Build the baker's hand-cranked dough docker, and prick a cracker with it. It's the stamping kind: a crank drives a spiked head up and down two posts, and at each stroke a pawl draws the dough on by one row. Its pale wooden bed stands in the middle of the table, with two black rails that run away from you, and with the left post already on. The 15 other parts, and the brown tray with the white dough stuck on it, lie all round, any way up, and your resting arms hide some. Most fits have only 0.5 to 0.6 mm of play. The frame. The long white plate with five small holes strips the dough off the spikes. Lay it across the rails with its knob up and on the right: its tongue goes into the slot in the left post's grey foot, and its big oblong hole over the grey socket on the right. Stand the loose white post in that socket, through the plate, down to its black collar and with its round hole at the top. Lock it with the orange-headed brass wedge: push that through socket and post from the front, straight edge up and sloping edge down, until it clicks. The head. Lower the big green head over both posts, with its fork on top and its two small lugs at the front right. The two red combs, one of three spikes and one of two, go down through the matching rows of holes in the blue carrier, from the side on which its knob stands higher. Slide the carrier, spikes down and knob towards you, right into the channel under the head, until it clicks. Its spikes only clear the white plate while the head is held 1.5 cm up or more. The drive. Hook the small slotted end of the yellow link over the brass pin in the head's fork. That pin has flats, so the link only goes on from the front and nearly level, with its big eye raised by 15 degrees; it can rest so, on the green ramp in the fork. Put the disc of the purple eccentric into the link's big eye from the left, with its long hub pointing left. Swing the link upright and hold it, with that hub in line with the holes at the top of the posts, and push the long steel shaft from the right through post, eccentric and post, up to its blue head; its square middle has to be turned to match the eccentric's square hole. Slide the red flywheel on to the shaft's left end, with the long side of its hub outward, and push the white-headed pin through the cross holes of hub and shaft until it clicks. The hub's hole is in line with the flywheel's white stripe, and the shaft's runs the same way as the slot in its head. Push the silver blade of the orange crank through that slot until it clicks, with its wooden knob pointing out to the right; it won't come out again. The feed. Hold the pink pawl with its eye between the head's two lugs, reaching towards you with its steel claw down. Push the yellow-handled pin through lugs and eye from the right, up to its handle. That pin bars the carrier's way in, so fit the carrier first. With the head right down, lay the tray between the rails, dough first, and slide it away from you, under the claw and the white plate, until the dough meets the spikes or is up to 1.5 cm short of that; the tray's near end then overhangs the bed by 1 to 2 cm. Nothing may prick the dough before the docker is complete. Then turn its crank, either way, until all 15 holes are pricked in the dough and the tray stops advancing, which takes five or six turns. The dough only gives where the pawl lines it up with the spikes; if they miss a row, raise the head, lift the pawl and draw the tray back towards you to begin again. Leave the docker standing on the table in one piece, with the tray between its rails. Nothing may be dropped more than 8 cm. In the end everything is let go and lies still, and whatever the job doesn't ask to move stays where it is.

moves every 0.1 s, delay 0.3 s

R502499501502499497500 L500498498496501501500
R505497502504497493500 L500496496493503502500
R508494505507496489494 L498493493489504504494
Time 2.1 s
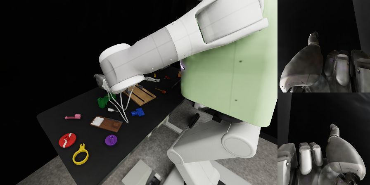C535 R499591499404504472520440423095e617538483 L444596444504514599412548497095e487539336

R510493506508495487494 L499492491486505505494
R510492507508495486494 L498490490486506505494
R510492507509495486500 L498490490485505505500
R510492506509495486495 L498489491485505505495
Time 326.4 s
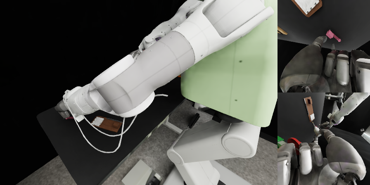C535 R479583425469562428556451434015e578510475 L412623377492596525401490505029e491539312

R493487513509499504490e499488497
R497495504503499501490e499496499
hold
hold
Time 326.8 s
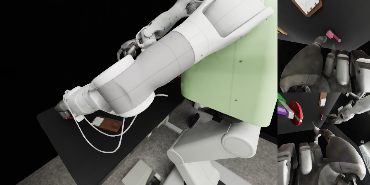C535 R472574439461577450563482424015e576498473 L412623377492596525401490505029e491539312

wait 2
R501510500506499500490e494499495
R502528500519495501490e482498484
R501528499521494501490e480498481
R500511497509497501490e490499490
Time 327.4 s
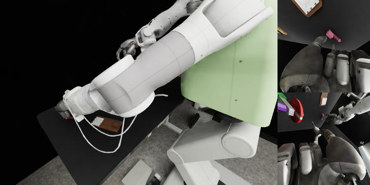C535 R472575439461579453563486424015e575497472 L412623377492596525401490505029e491539312

hold
hold
hold
hold
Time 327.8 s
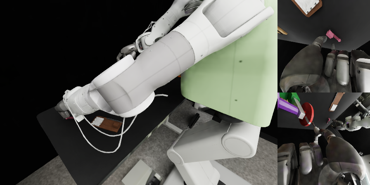C535 R472583439462587467568502426015e570497467 L412623377492596525401490505029e491539312

R500502500
R500503500
R500504500499500500490
R500504501
R500502501
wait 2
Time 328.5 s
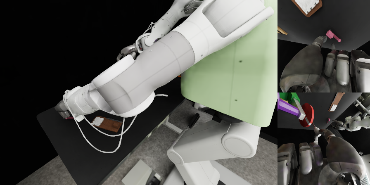C535 R472584439462586467568501427015e569498467 L412623377492596525401490505029e491539312

hold
R500502500
R500503500499500499490
R500504500
R500503500
R500503500
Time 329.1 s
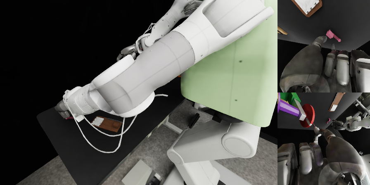C535 R472585440462586466568501426015e569498467 L412623377492596525401490505029e491539312

R499503500
R500504499
R500504499
R500502500
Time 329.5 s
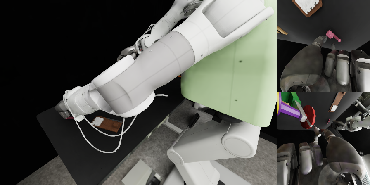C535 R472586440463586466568500426015e569499467 L412623377492596525401490505029e491539312

R500502500
R500503500
R500504500
R500503500
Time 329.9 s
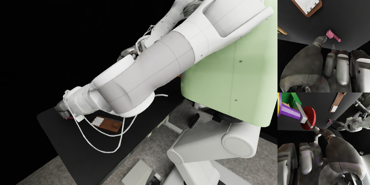C535 R472587440463586466568500426015e569500467 L412623377492596525401490505029e491539312

hold
hold
hold
hold
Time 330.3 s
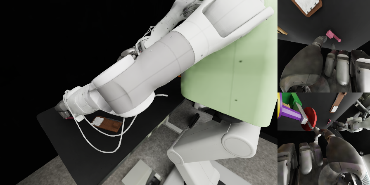C535 R472588440463586466568500426015e569501467 L412623377492596525401490505029e491539312

R500503500
R500505500501499500490
R501505499
R500503499
R500503500
R500503500
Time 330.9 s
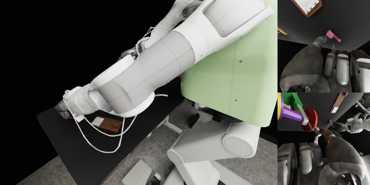C535 R472590440463586466568501427015e568502466 L412623377492596525401490505029e491539312

R500503500
R500503500
R500503500
R500503500
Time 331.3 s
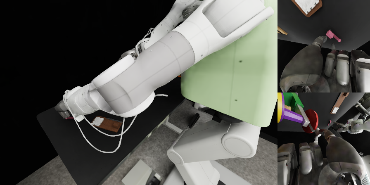C535 R472591440463587466568501427015e568503466 L412623377492596525401490505029e491539312

R500504500
R500503500
R500503499
R500503500
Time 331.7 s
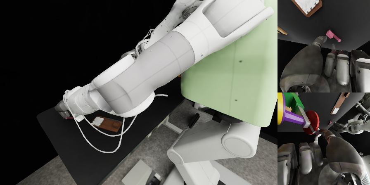C535 R472592440463587466568501427015e568504466 L412623377492596525401490505029e491539312

R500503500
R501504500
R500500500
hold
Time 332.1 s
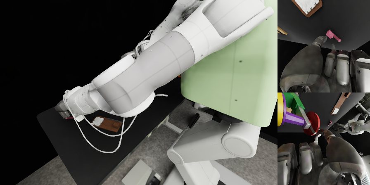C535 R472593440463586466568501427015e567504466 L412623377492596525401490505029e491539312

hold
hold
hold
R501501501500500500514
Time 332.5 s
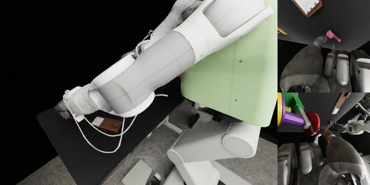C535 R472593439463586466569501427015e567505466 L412623377492596525401490505029e491539312

R502501501500500500510
R503501501500500500514
R503499502500500501510
R503495503500500501505
R503491503
R503487504
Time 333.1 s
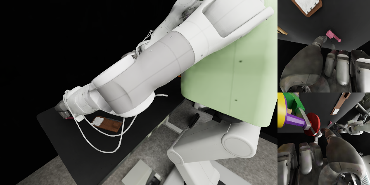C535 R473594440463586466569501427027e568504466 L412623377492596525401490505029e491539312

R504485505
R504483505
R504482505
R503486504
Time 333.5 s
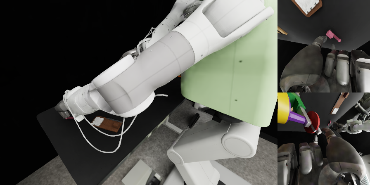C535 R474590441463586466569501427029e570501468 L412623377492596525401490505029e491539312

R502491502
R501496501
hold
hold
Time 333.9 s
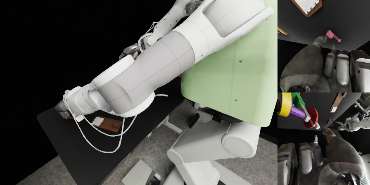C535 R476584442462586466569501427029e572497469 L412623377492596525401490505029e491539312

hold
R504504511500503498500e502499502
R517516541502510494500e507497506
R537528578503519490500e514494510
R557534605504526487500e520492514
R577533618505531486500e524492515
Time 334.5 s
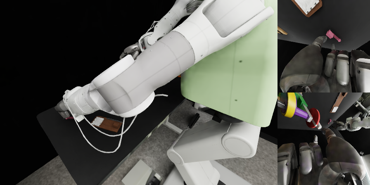C535 R478585448464588468565500424029e574495471 L412623377492596525401490505029e491539312

R594527618505534486500e527492515
R601519606504533487500e527492514
R598511586504530490500e525494511
R581505561503524492500e520495508
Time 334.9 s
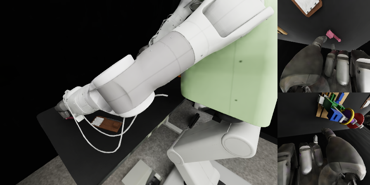C535 R507600494473596488527495404029e582493476 L412623377492596525401490505029e491539312

R549502534502514496500e512497505
R517500512501505499500e505499502
R503500502
hold
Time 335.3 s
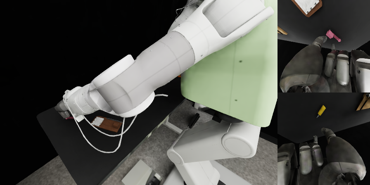C535 R544605527485599501487499401029e592490480 L412623377492596525401490505029e491539312

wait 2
R528521490499499492500e496506500
R594557469498497476500e488519500
R642566453496496466500e484528499
R617540461496496473500e488523499
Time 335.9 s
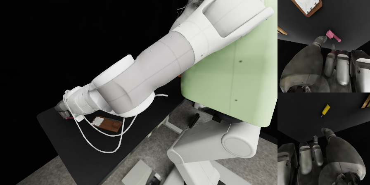C535 R550606528488599502485500401029e592491481 L412623377492596525401490505029e491539312

R547513484499498489500e494510499
R506502498
hold
hold
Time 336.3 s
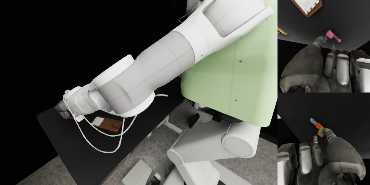C535 R595626514526597498489501401029e588499481 L412623377492596525401490505029e491539312

hold
R501504500500500501505
R501508500500500501505
R501506499
R501505499e490507495
R500507500e488509495
